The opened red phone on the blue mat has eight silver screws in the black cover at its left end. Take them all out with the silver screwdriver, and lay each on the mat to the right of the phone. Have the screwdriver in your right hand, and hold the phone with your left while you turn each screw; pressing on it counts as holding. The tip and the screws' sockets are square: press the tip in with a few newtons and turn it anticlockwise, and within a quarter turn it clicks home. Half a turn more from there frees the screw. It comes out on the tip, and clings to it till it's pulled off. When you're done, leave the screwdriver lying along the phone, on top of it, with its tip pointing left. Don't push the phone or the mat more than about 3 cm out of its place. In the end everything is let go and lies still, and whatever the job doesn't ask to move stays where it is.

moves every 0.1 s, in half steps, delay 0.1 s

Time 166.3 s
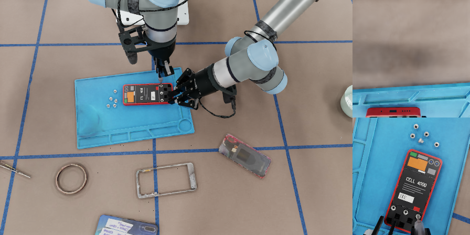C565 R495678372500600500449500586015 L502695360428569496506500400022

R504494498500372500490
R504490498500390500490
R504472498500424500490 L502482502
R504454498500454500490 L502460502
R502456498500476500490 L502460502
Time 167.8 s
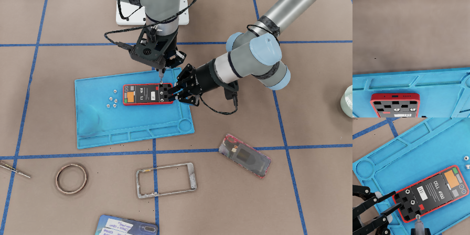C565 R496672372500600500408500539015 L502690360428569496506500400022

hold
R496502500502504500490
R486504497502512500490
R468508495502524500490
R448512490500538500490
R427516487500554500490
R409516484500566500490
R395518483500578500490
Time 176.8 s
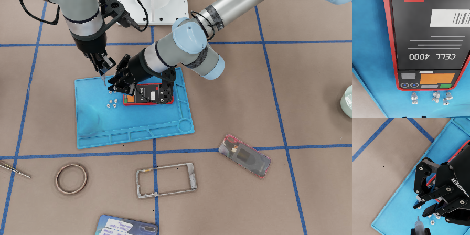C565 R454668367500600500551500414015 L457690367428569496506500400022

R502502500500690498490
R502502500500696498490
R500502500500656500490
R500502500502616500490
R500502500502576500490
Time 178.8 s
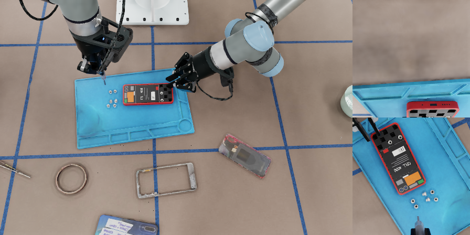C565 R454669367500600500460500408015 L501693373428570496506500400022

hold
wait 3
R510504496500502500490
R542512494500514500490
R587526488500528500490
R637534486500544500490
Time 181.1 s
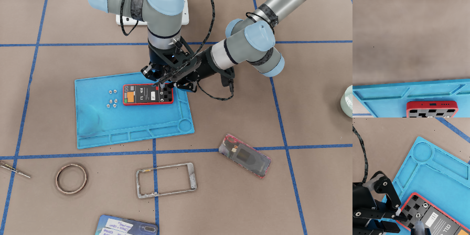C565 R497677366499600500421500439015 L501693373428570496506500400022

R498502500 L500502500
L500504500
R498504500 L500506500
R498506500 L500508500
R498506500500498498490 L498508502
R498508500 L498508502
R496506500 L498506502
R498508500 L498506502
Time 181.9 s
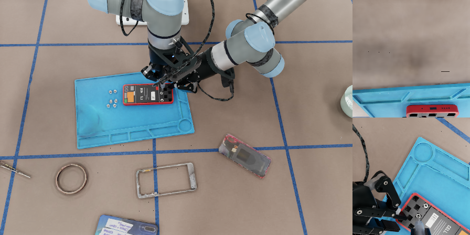C565 R497677366500600500422500438015 L502695373428570496506500400022

R496508500 L498504500
R498510500 L498504500
R496510500
R496510502500496502490 L496504500
R496510502500492502490 L496504500
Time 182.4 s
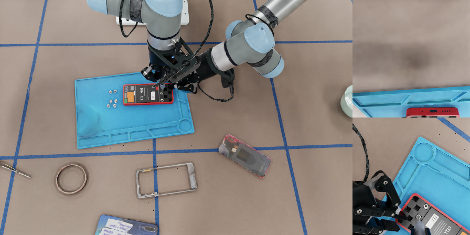C565 R497678366500600500422500438015 L502695373428570496506500400022

R496508502500488502490 L498504502
R496508502500484500490 L498504502
R498506500500482500490
R500506500500480500490
R500504500500484500490
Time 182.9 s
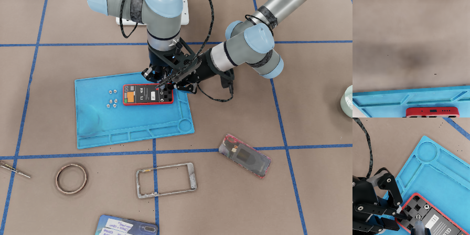C565 R497679366500600500427500432015 L501695373428569496506500400022

R500504500500490500490
hold
hold
hold
hold
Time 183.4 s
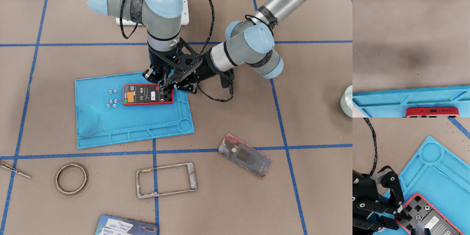C565 R497679366500600500430500429015 L501695373428569496506500400022

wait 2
R498502502500478500490
R498502502500456500490
R498502502500434500490
R498502502500422500490
R498502504500414502490
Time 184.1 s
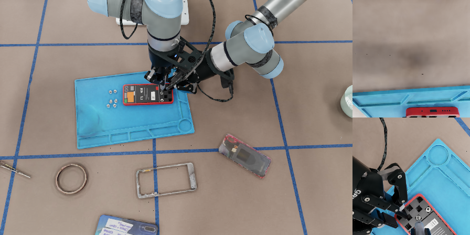C565 R497679366500600500445500416015 L501695373428569496506500400022

R498500504500412502490
R496500504500410502490
R496500504500408502490
R496500504500408502490
R496500504500408500490
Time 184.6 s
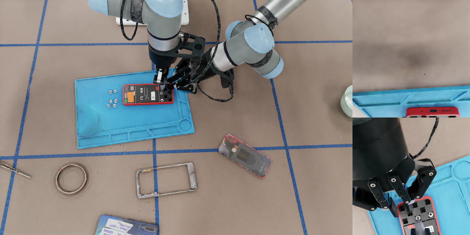C565 R497679366500600500494500400015 L501695373428569496506500400022

R496500502500408500490
R496500502500408500490
R494500502500402500490
R494502502500394500490
R494500502500388502490
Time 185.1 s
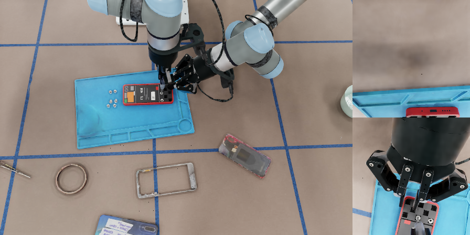C565 R497679367500600500544500410015 L501695373428569496506500400022

R494500502500382502490
R492500502500380502490
R492500502500378502490
R492500500500378500490
R492500500500378500490
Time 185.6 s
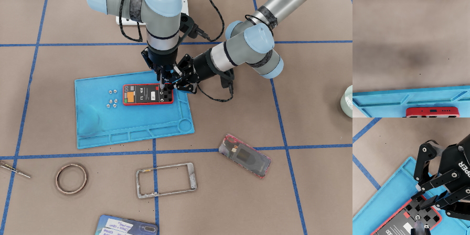C565 R497679367500600500586500448015 L501695373428569496506500400022

R492500500500378500490
R492500498500378500490
R492500498500378502490
R492500498500378502490
R492500496500378502490
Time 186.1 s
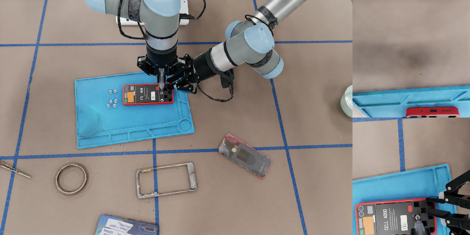C565 R496679367500600500599500510015 L501695373428569496506500400022

R492500496500378502490
R494500496500378502490
R494500494500378500490
R494500494500378500490
R494500494500378500490
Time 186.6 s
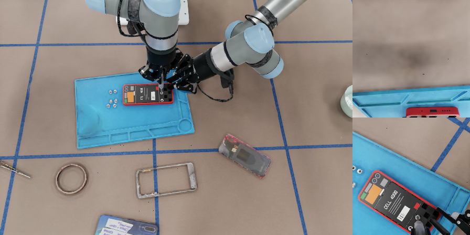C565 R496679367500600500573500568015 L501695373428569496506500400022

R496500494500392500490
R498500494500404500490
R498500494500410500490
R500498494500410500490
R500498494500408502490
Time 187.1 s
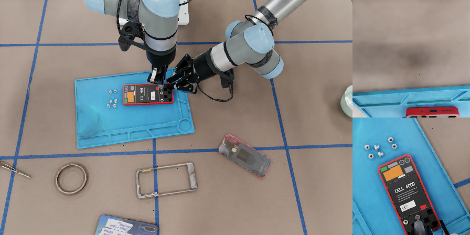C565 R496679366500600500522500598015 L501695373428569496506500400022

R500498494500406502490
R500498494500404500490
R500498494500404500490
R500498494500402500490
R500498494500402500490
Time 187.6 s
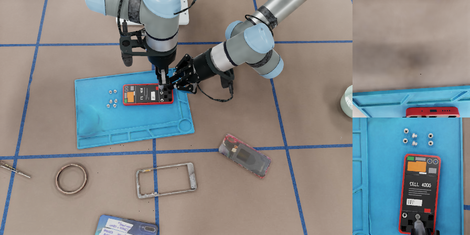C565 R496679366500600501477499597015 L501695373428569496506500400022

R500496494500402500490
R500496494500402500490
R500496494500402500490
R502496496498404500490
R502494496498410500490
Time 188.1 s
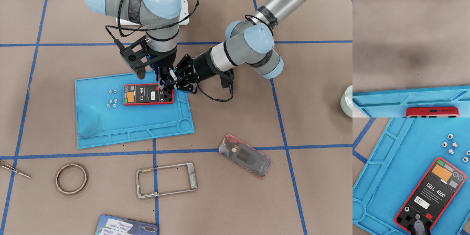C565 R496678366500600501431499573015 L501695373428569496506500400022

R502490496498416500490
R502468496500440500490 L500482502
R504448498500460500490 L500462502
R502450498500478500490 L500462502
R502460496500490500490 L500466500
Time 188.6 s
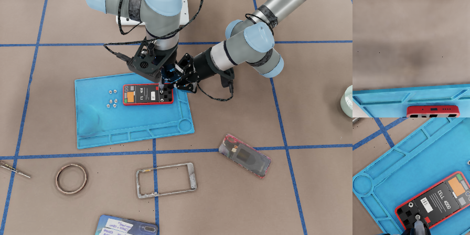C565 R496675365500600500411499545015 L501693373428570496506500400022

R502474498 L500478498
R500484498 L500488498
R500490498 L500494498
R500492496
R500494496
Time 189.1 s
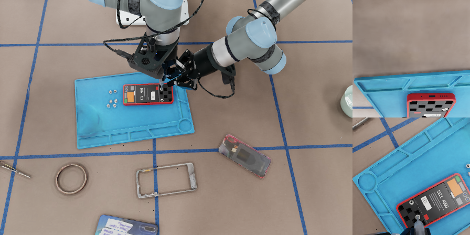C565 R496672365499600500410499543015 L501690373428569496506500400022

R500496498 L500504500
L500506500
L500504500
hold
hold
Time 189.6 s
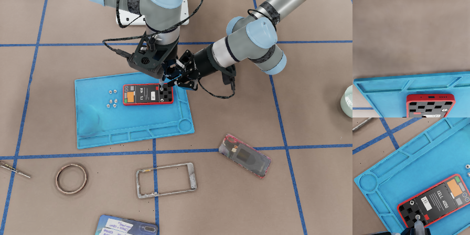C565 R496672365500600500410500543015 L502690373428570496506500400022

hold
R498502502500502500490
R488504503500510500490
R474508507500522500490
R454514510500536500490
R433518515500552500490
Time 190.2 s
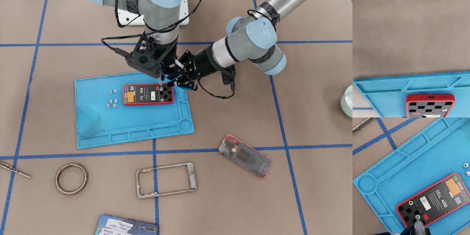C565 R494672366500600500414500551015 L501690373428569496506500400022

R417520518500564500490
R405520522500574500490
R395520525500582500490
R389518527500588500490
R385514529500590500490
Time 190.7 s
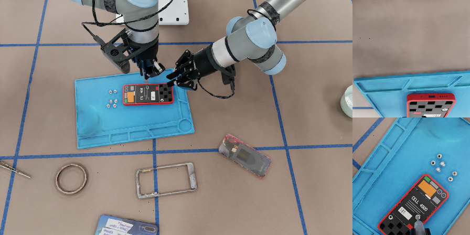C565 R481675368500600500436500577015 L501690373428569496506500400022

R387510531500590500490
R391506531500586500490
R399502530500580500490
R411500526500570500490
R427498523500558500490
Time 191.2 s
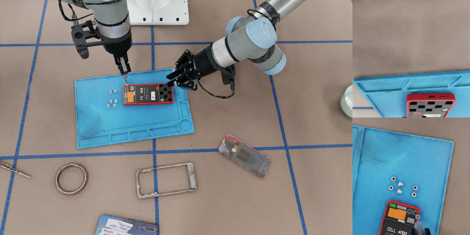C565 R465676373500600500476500597015 L501690373428569496506500400022

R445498518500542500490
R464500510500528500490
R480500507500516500490
R488502503500508500490
R494502502
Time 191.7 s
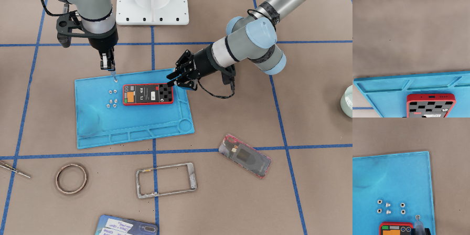C565 R459675375500600500494500600015 L501690373428569496506500400022

hold
hold
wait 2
L474506499
L410516498
L326522500
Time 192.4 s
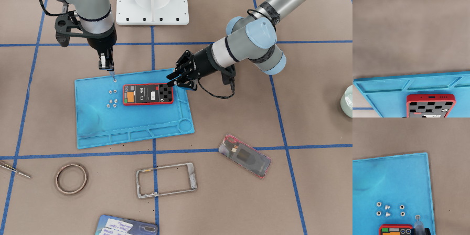C565 R458676375500600500494500600015 L500691373428569496506500400022

L251524509
L285518509
L275510518
L313502520
L363500516
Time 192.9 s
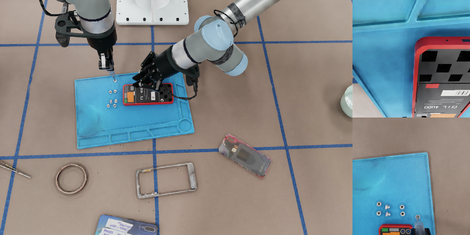C565 R458676375500600500494500600015 L469694374428569496506500400022

L409498512
L450498508
L474498505
L488498503
L494500502
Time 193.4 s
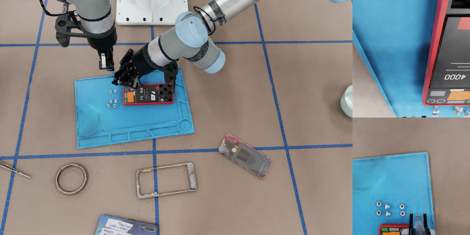C565 R459676375500600500494500600015 L458694375428570496506500400022

hold
hold
hold
hold
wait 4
L502498498500500500478
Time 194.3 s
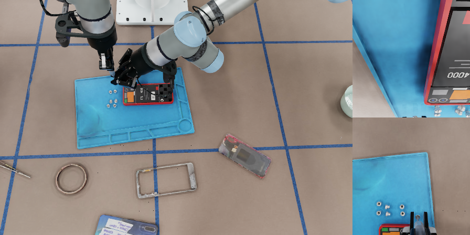C565 R459676375500600500494500600015 L457694375428570496506500400022

L502498498500500500478
L502498498500500500478
hold
L502500500500500500487
L500500500500500500492
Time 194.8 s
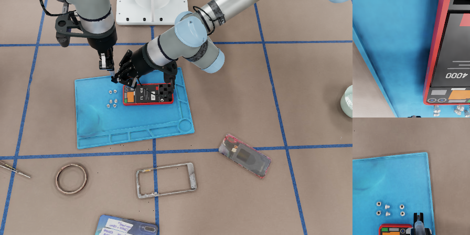C565 R459676375500600500494500600015 L458694375428570496506500400008

R500488500 L500502500500500500492
R500476500 L500506500500500500492
R500464500 L500508500
R502456500 L500510500
R502456498 L498510500
R502464498 L496508500
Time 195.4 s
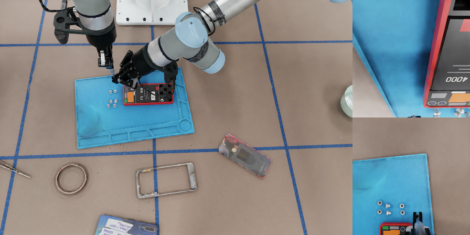C565 R458671375500600500494500600015 L458695375428570496506500400008

R500474498 L496512502
R500484498 L496516502
R500490498500548500490 L496514502
R502494498500596500490 L496512504
R502494498500640500490 L496508504500500500514
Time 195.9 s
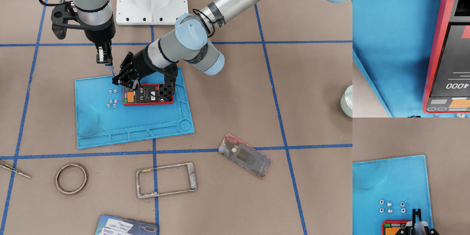C565 R458669375500600500504500600015 L458696375428570496506500400008

R502496498500668500490 L498504504500500500507
R502496498500684500490 L498502502500500500507
R500496500500692500490 L498500502500500500507
R500498500500670500490 L502494500
R500498500500648500490 L506488500
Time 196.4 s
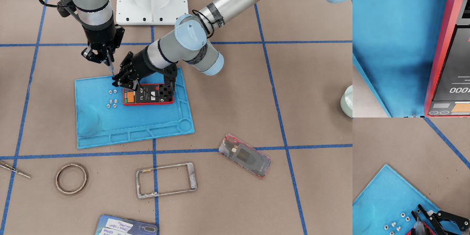C565 R458669375500600500577500563015 L458697375428570496506500400015

R500498498500624500490 L508484500
R500498498500600500490 L512482501
R500498498500582500490 L514482499
R500498498500566500490 L514484499
R500498498498556500490 L514484497500500500507
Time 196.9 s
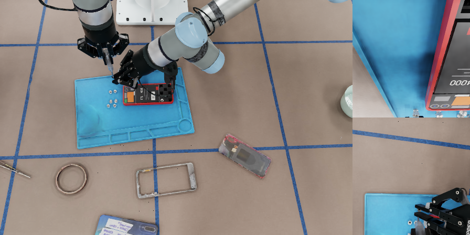C565 R458669375500600500600500507015 L459694376428569496506500400015

R500498498498546500490 L512486497500500500507
R500498498498540500490 L512488497500500500507
R502498500500536500490 L512488497500500500507
R502498502500532498490 L510490496
R502498502500528498490 L510490496
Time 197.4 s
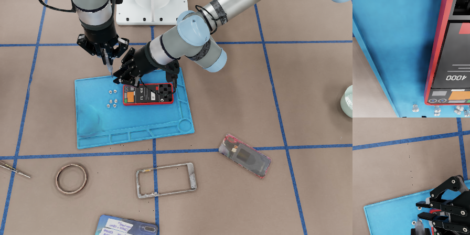C565 R458669375500600500599500486015 L460693376428569496505500400022

R502498502500526498490 L510490496
R500500500500524500490 L510492496
R500500500500524500490 L510492496
R500500500500522500490 L510492496
R500500500500522500490 L510492496
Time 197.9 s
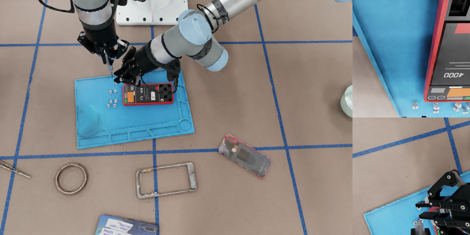C565 R459669375500600500597500474015 L460692376428569496505500400022

R500500500500522500490 L510492496
R500500502500522500490 L508492496
R500500502500522500490 L508492496
R500500502500524500490 L508492496
R500500502500520500490 L508492496
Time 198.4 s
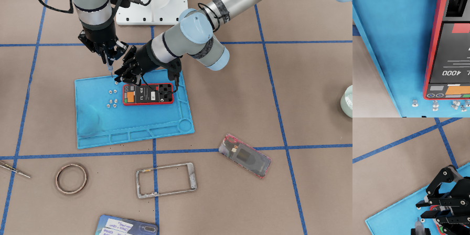C565 R458669375500600500593500463015 L461691376428569496505500400022

R500500500500562500490 L508494496
R500500500500604500490 L508496496
R500500500500642500490 L506498496
R500500500500670500490 L506498496
R500500500500684498490 L504500496
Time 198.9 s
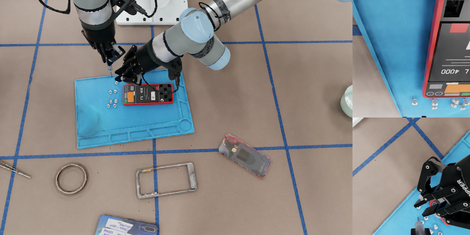C565 R458669375499600500566500425015 L461690376428569496505500400022

R502500500500692498490 L504500498
R502500500500698498490
R500500500500704500490
R500500500500664500490
R500500500500624500490
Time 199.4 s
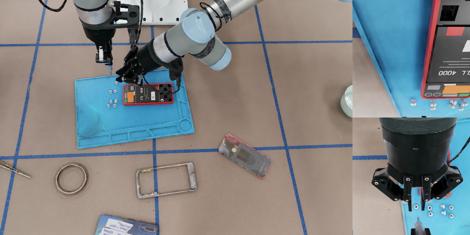C565 R459668375500600500484500401015 L462690375428569496505500400022

R500500500500582500490
R500500500500546500490
R500500500500522500490
R500500500500510500490
L548508494
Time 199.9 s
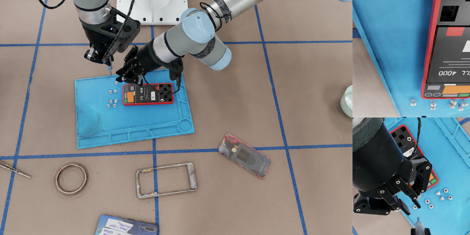C565 R459668375500600500451500413015 L462690375428569496506500400022

L657520485
L765524480
L743520483
L735512488
L660504495
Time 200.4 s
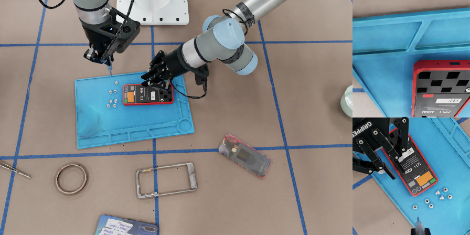C565 R459668375500600500450500413015 L492693373428569496506500400022

L602500499
L556498500
L528498499
L512498501
L500498500
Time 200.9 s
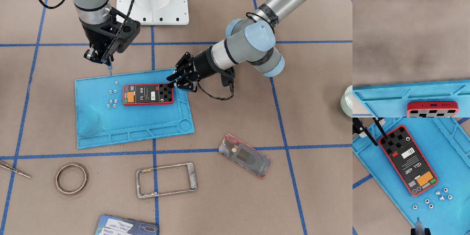C565 R459668375500600500451500413015 L502693373428569496505500400022

L492500500
L488500499
L488500499
L490500500
L494504500
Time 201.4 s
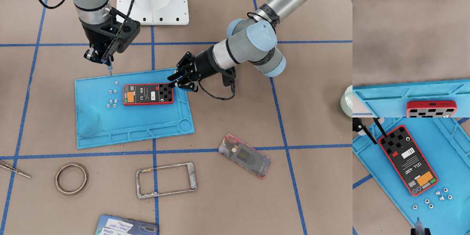C565 R459668375500600500450500413015 L502693373428569496505500400022

L498504502
hold
hold
hold
hold
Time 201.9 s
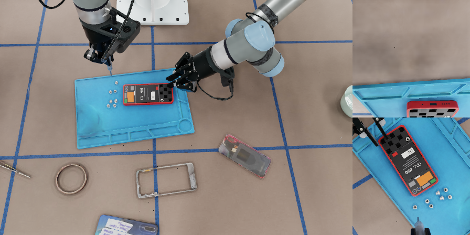C565 R459668375500600500450500413015 L501693373428569496506500400022

hold
R516508493500506500490
R561522473500524500490
R623540445500546500490
R684548422500566500490
R720548408500580500490 L498496498
R724536410500582498490
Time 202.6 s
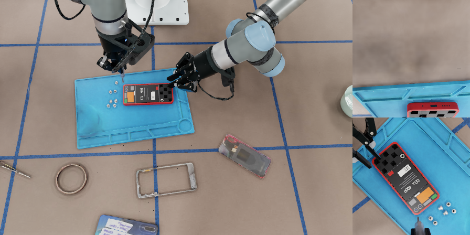C565 R474674368499600500434500425015 L502693373428569496506500400022

R688522424500568498490
R630510448500548498490
R580502467500528500490
R543500482500516500490
R521498489500508500490
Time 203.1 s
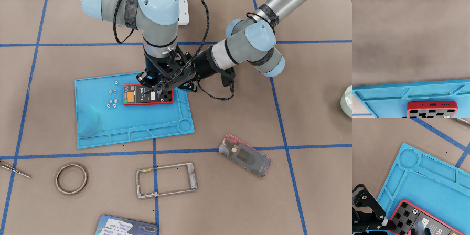C565 R496677360500600500416500446015 L502693373428569496505500400022

R510498492
R504498494
R502498496
hold
hold
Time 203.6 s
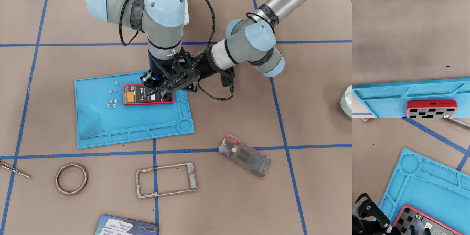C565 R498677359500600500415500448015 L501693373428569496505500400022

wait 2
R498502502 L500504502
L500508502
R498504502 L500510500
R498506502500498500490 L500510500
R498506502 L498510502
R498506500 L498508502
R498506502 L498506502
